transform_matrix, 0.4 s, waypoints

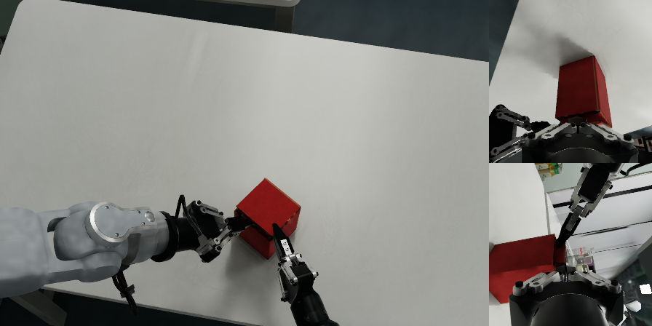R 439 -76 131, 91 39 -11, 17 -13 98, 2. L 444 -34 128, 36 -68 -64, 89 46 1, 0. Camera 104 -50 1204, 38 3 -92, 7 -100 0
right matrix: -0.371 0.169 0.913 0.439 0.910 -0.127 0.394 -0.076 0.183 0.977 -0.107 0.131; gripper: 0.002
left matrix: -0.295 0.886 0.359 0.444 0.571 0.464 -0.677 -0.034 -0.766 0.005 -0.643 0.128; gripper: 0.000

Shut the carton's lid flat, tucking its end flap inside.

right matrix: -0.371 0.173 0.912 0.438 0.910 -0.129 0.395 -0.075 0.185 0.977 -0.109 0.131; gripper: 0.000
left matrix: -0.302 0.884 0.357 0.443 0.563 0.468 -0.681 -0.025 -0.769 -0.004 -0.639 0.147
